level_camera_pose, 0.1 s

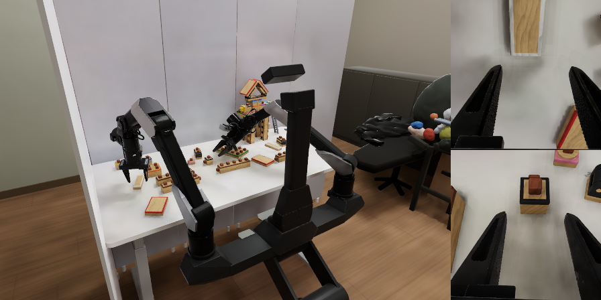R -37 560 1221, -76 50 -42, -48 1 88, 50. L -352 560 964, -2 99 13, 99 1 12, 63. Camera 613, 0 41 91, 100 0 0
R491640555424550458452501588050 L412640491498599513599501512063

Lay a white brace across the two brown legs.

R491640555424550458452500588052 L411640496498599513599500511064
